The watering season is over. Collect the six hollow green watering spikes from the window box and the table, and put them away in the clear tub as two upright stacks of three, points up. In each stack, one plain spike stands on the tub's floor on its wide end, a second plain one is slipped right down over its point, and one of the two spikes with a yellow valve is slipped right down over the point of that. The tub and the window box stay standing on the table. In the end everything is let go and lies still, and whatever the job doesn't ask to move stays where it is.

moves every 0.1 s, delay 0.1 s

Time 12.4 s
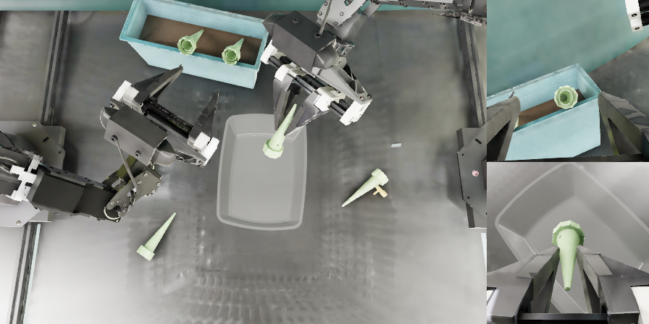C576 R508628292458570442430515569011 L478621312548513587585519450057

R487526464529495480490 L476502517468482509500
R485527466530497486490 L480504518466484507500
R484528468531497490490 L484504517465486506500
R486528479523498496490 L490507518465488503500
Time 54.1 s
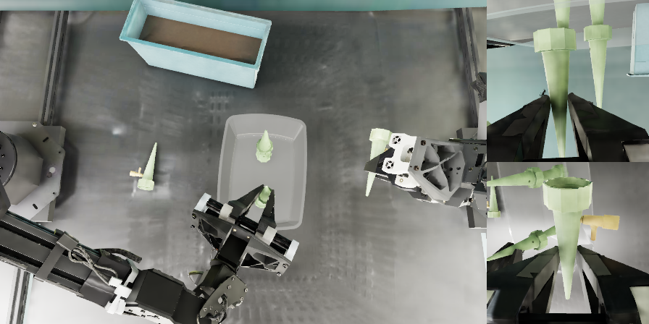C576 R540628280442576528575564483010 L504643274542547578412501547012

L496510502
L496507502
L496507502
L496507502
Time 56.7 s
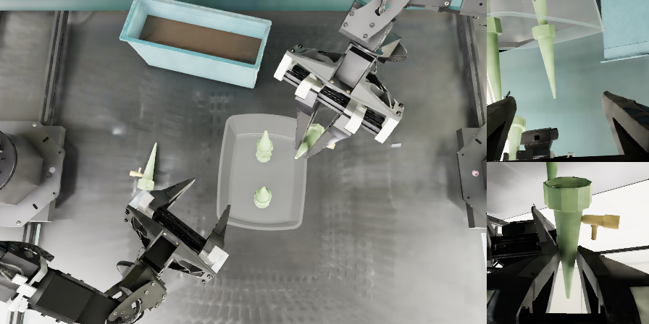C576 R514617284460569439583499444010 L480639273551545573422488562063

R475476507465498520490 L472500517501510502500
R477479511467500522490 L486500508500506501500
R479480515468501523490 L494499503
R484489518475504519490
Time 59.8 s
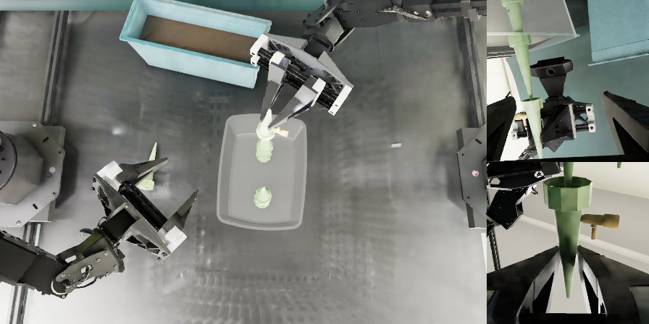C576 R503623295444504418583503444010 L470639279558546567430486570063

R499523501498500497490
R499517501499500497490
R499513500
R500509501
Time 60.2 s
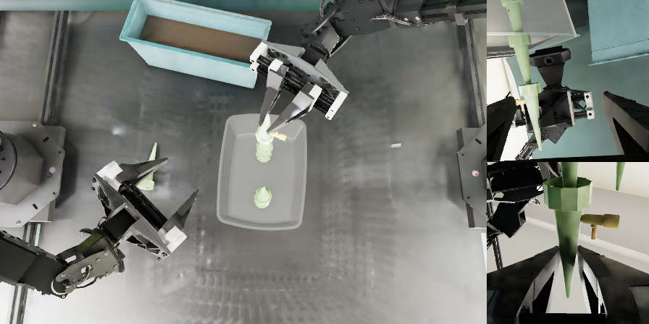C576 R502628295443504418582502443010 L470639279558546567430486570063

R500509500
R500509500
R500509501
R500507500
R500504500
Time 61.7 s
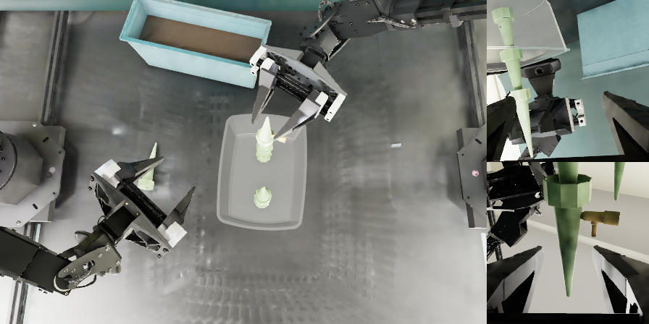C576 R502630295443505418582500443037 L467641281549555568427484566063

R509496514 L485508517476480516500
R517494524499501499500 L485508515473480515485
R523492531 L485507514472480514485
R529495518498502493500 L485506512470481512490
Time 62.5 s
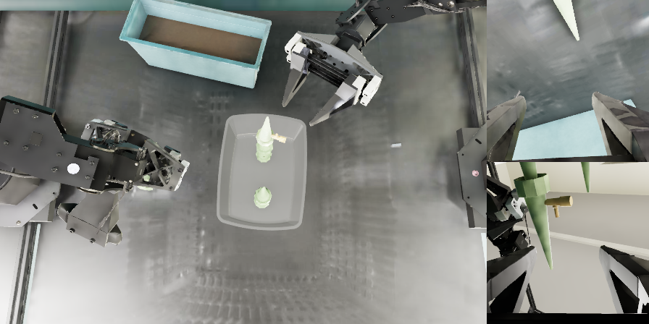C576 R518632300440512421577481439055 L454648292497596529409485540049

R550518456497511473500 L490506508468481501500
R539514464498509480500 L492507506470481498500
R528511472499506486500 L491510505471481497500
R515507484499503493500 L494516501479486497500
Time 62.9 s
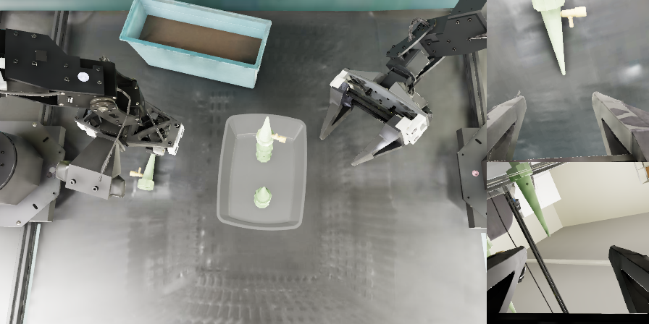C576 R532637288436527428560460431063 L449651296492599493403494524049

R508504491499501496500 L497521498486489497500
R503502495 L499525494492494499500
R502501496 L499526493496497500500
R502501496 L500518495497498500500
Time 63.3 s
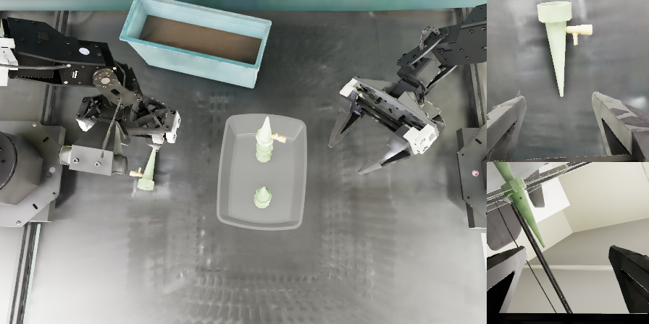C576 R535638286435529430557458430063 L448657295497597478401500514049

R502501496 L500511497
R501500496 L500506498
R501500497 L500504498
L500504499
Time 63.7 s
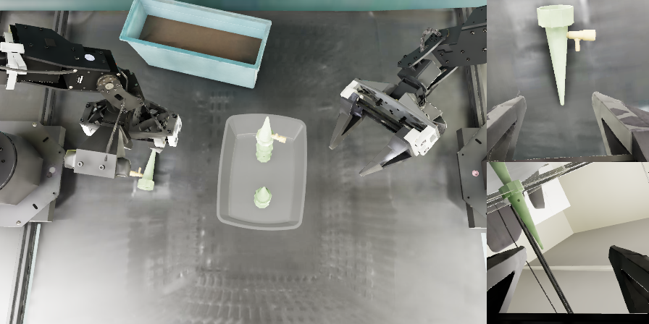C576 R535638285436529429557456430063 L448659295497597477401501514049

L500504498
L500503499
hold
hold
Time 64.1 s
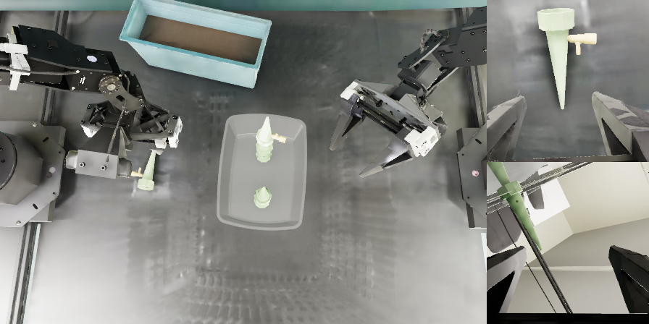C576 R535638285436529429557456430063 L448660294497597476401500513049

hold
hold
L499507499
L498515497
L499523495
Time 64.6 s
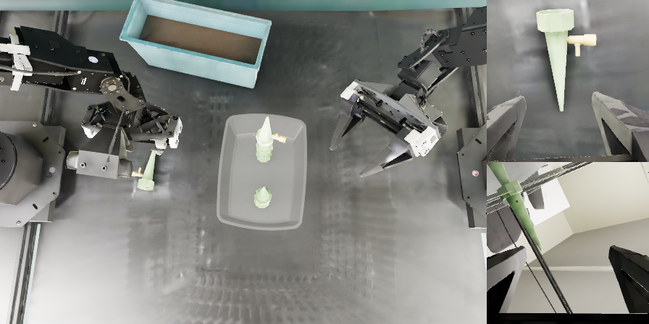C576 R535638285436529429557456430063 L448662294497597475401500513049

L499529492
L499525492
L499520492500500500500
L500511494
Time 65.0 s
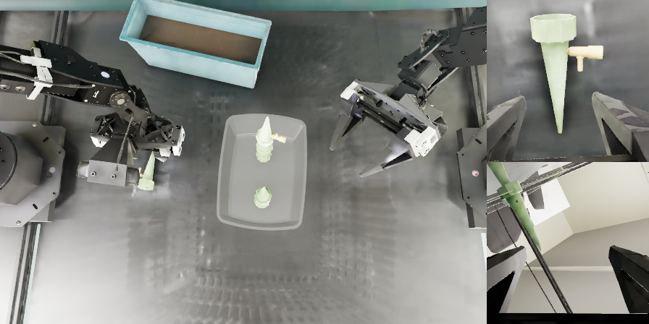C576 R535638285436529429557456430063 L448670293497597475401500512049

L500505496
L499501496
L499500497
L500500497
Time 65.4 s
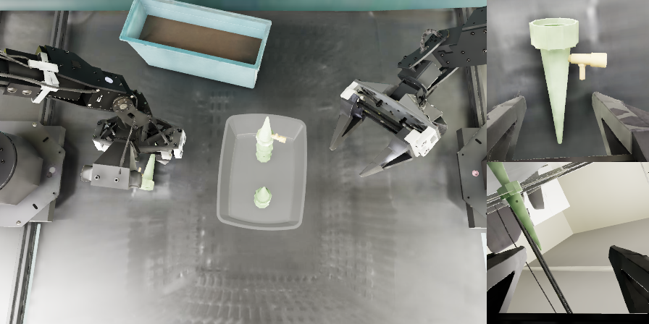C576 R535638285436529429557456430063 L448672292498597475401500511049

L500500497
L500500498500501500460
L499500499500501500460
L499500499500500500465
L500499500500500500484
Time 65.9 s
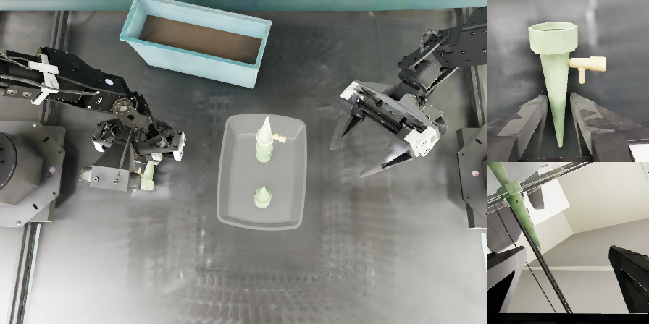C576 R535638285436529429557456430063 L447673292497597475401500512013

L500499500500500500490
L500499500500500500490
L500499500500500500490
L500491500
L501482500
L506469500503503499490
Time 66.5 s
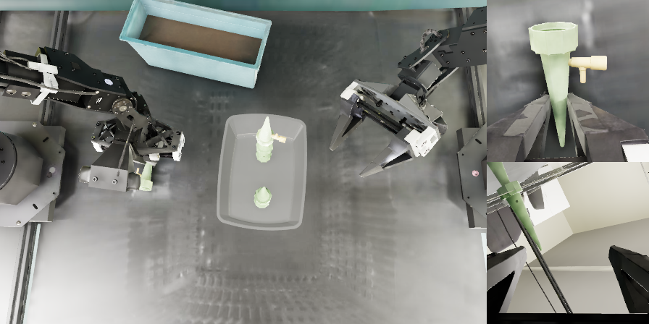C576 R535638285436529429557456430063 L446672291496597475401499513011

L512461501506506498490
L524457500514513497490
L533457500521519496490
L540456498527521494490
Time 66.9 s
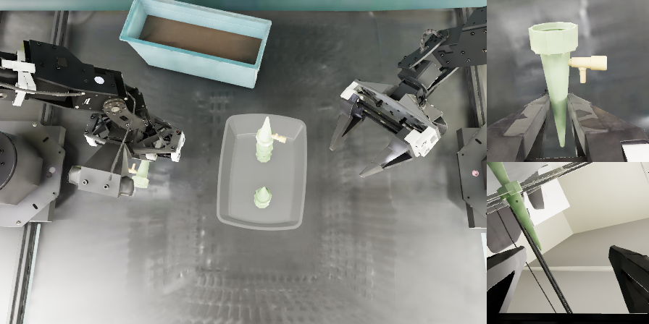C576 R535638285436529429557456430063 L450660291493599485403497522011

L544456498530521492490
L546455498531518489490
L548454498532516487490
L548455497533514485490
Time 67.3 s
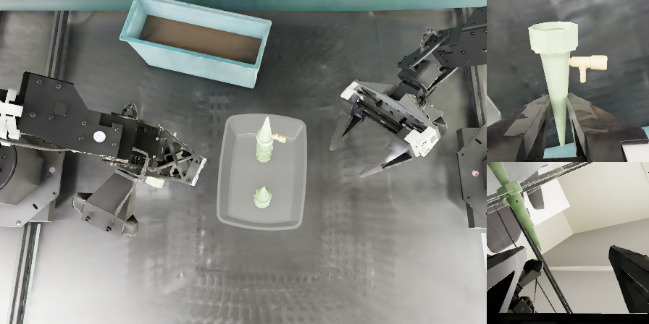C576 R535638285436529429557456430063 L463647289501598521410492543011

L548456496533512484490
L548456495532510482490
L548456495532508481490
L547455493532507479490
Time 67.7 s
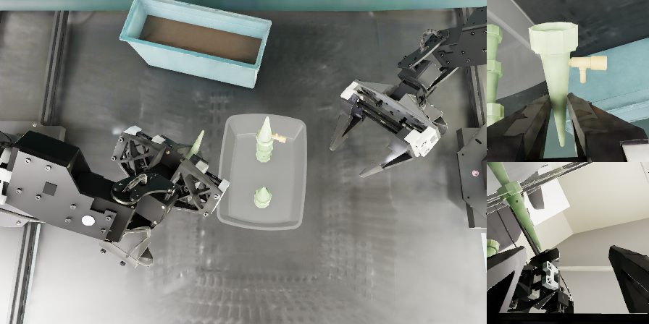C576 R535638285436529429557456430063 L477634287522581554415489551011

L546455491531507477490
L545455489529506475490
L544455489529506474490
L540459487527506474490
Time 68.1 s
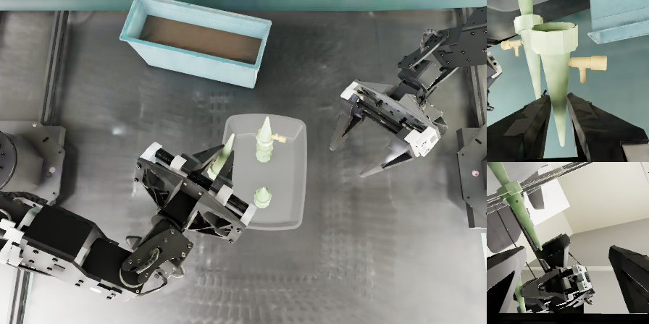C576 R535638285436529429557456430063 L492620284545544577416492554011

L537463485525507475490
L528478485518507480490
L520492485512506485490
L512504487506505491490
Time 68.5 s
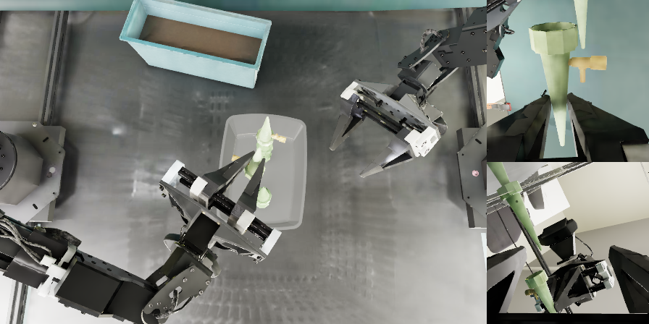C576 R535638285436529429557456430063 L502615279557515581419497558011

L506510489503504494490
L503505493502502496490
L502500496
L502494499
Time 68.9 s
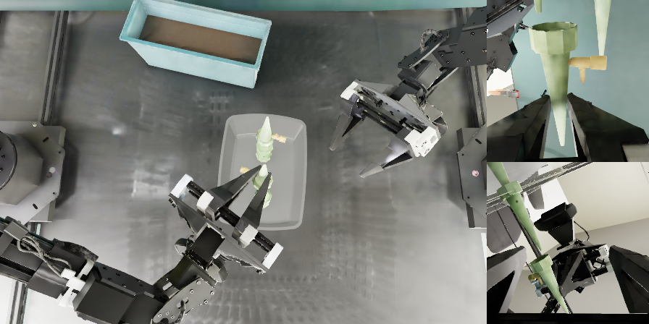C576 R535638285436529429557456430063 L502619277559511580420498560011

L503493499
L503493500
L502494500
L501496500
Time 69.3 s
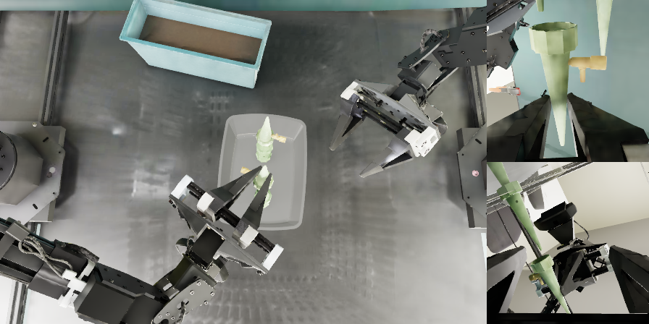C576 R535638285436529429557456430063 L503619276560510579420498560011

L501497500
L501497500
L501498500
L501498500
hold
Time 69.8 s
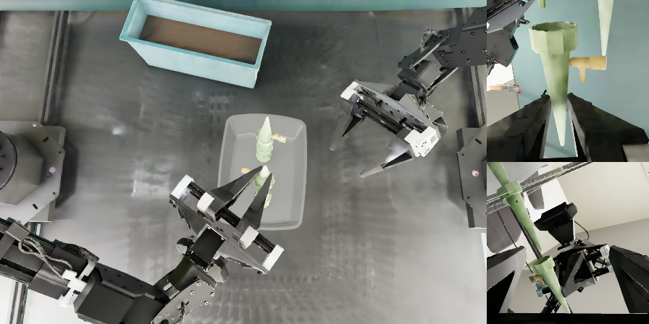C576 R535638285436529429557456430063 L503618276560510579420499560011

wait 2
L499505497500501501490
L499510494
L498518494501502501490
L498525494
L499528497
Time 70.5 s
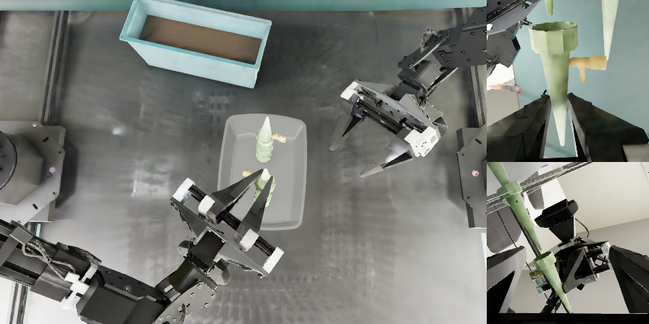C576 R535638285436529429557456430063 L503620275561509579421501561011

L499529498
L499525499
L499521499
L498515499
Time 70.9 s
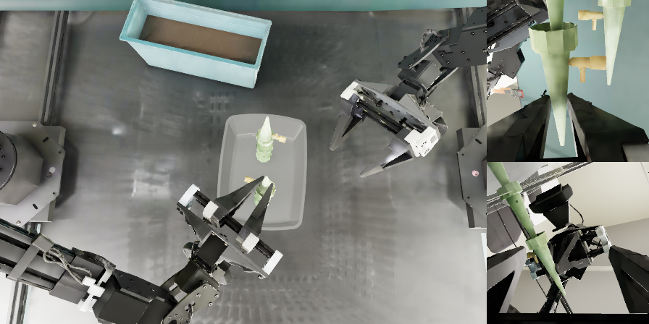C576 R535638285436529429557456430063 L504627275561509578421500562011

L498510500
L498507500
L497506500
L497506500
L497506500
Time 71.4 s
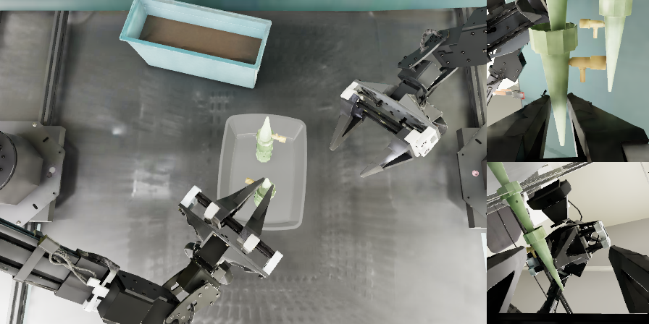C576 R535638285436529429557456430063 L504629274561509578421500562011

L498505500
L499504499
L499503499
hold
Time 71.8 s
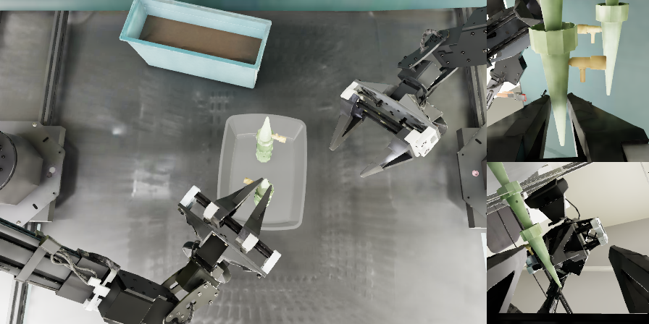C576 R535638285436529429557456430063 L503630275561509578421498562011

hold
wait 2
L500500500500500500528
L500500500500500500528
L500500501500500500522
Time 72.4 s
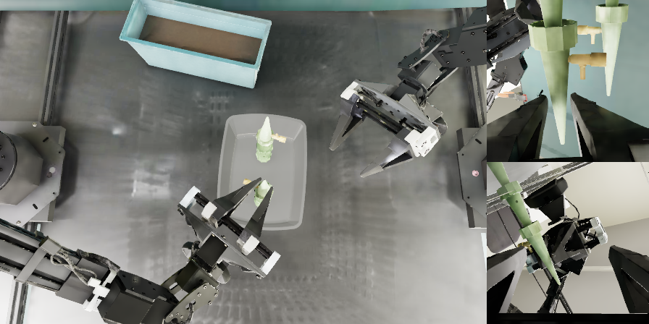C576 R535638285436529429557456430063 L503630274562509578422498562024

L500500500500500500505
hold
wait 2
L494497492
L489495484
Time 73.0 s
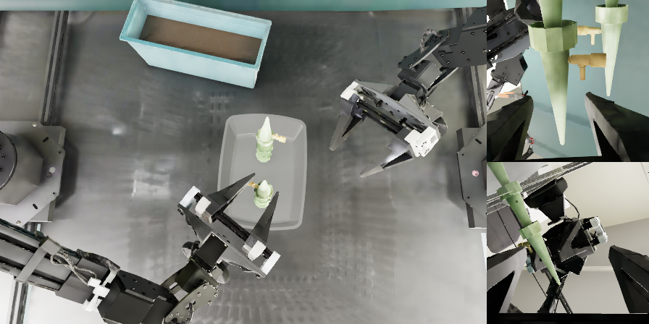C576 R535638285436529429557456430063 L503630274562509578422498562038

L477492472
L469490464499502501500
L461499470494508504526
L458507480489514507526
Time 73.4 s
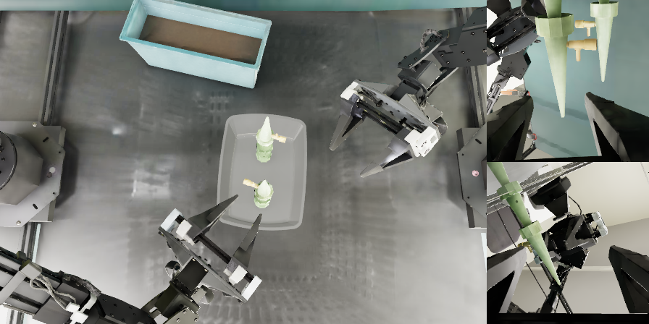C576 R535638285436529429557456430063 L495631265563511577423497564043

L465512493488513507516
L473511499489511506500
L485506502493506503500
L494500501496502501500
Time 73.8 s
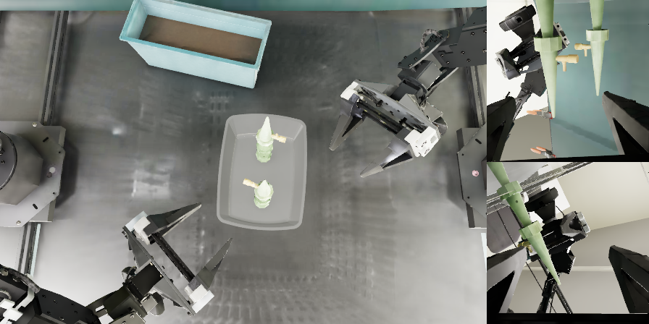C576 R535638285436529429557456430063 L483636261573526564434499575063

L498498501
L499497501
L499497500
L499496500
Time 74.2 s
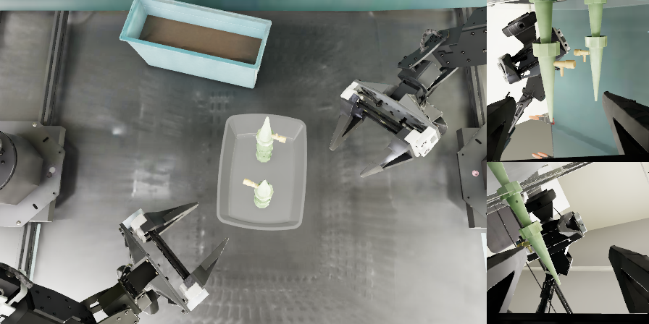C576 R535638285436529429557456430063 L483636261572527564434500575063

L499497500
L499498501
hold
hold
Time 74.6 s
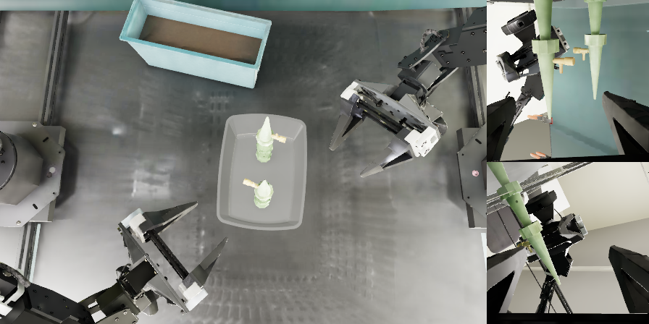C576 R535638285436529429557456430063 L483635261573527563434501575063

hold
hold
hold
hold
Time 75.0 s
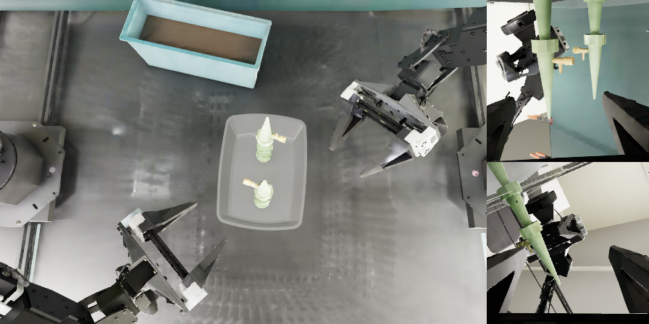C576 R535638285436529429557456430063 L483635261572527563434501575063

hold
hold
hold
hold
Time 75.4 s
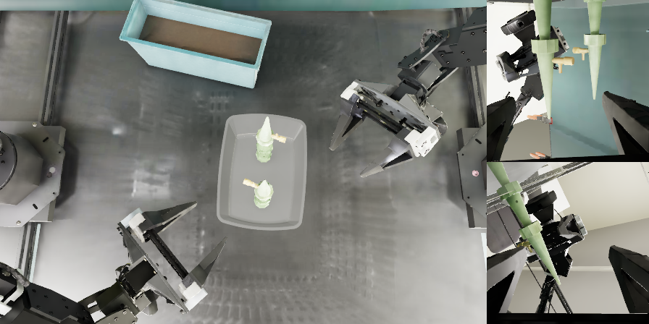C576 R535638285436529429557456430063 L483635261572527563434501575063

hold
hold
hold
hold
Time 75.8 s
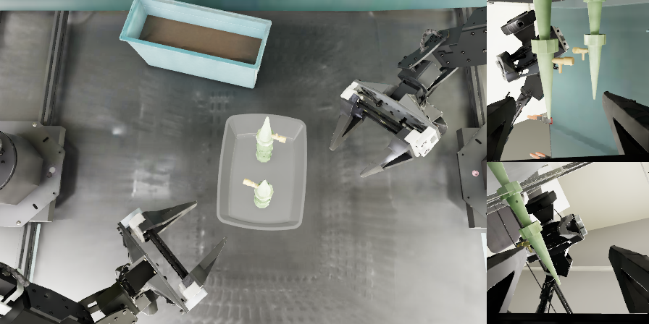C576 R535638285436529429557456430063 L483635261572527563434501575063

done
